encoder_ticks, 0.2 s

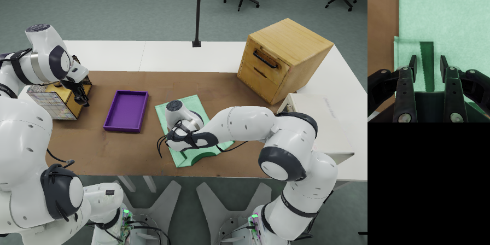R joints 43 16 9 -120 -1 133 23, 348 70 25, -1 -2 -100, 51 -86 1, 36. L joints 10 -27 -1 -121 -1 93 80, 394 473 340, 0 0 -100, -92 -38 0, 34. Camera -165 16 1008, 56 2 -83, 3 -100 -1
2536,2227,2146,683,2032,3557,2314,36,2165,1746,2034,671,2041,3104,2956,34

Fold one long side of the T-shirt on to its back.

2535,2229,2146,667,2031,3592,2312,35,2165,1746,2034,671,2041,3104,2956,34
